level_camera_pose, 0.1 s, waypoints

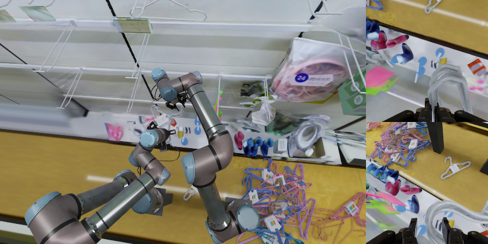R -90 1002 518, 31 94 -17, -89 22 -40, 40. L -162 1012 348, 17 90 40, -96 24 -12, 5. Camera 1883, -7 92 38, 100 8 0
R477750380531594483411522460040 L459753337517590540404524488005

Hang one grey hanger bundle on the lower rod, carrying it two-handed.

R479752379530594485411522460040 L460753337517590540404524488000
